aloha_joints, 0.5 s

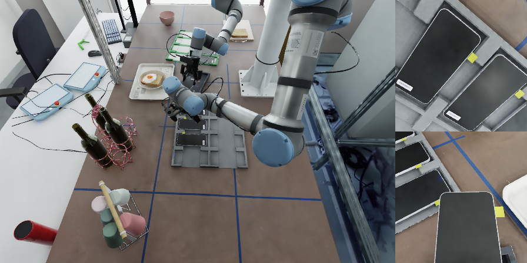R joints 26 -40 73 -53 101 18, 468 94 81, 20 41 -89, 87 -49 -3, 76. L joints -53 -101 -99 -101 -143 -84, 426 406 110, -26 -21 -94, 62 -79 0, 88. Camera 369 1127 995, 3 -58 -82, -100 -4 -1
[-0.925, -1.762, -1.721, -1.761, -2.498, -1.464, 1.00, 0.458, -0.701, 1.268, -0.931, 1.768, 0.317, 0.87]

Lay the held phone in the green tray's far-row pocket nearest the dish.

[-0.945, -1.727, -1.758, -1.458, -2.384, -0.585, 1.00, 0.489, -1.013, 1.570, -1.056, 1.535, 0.810, 0.41]
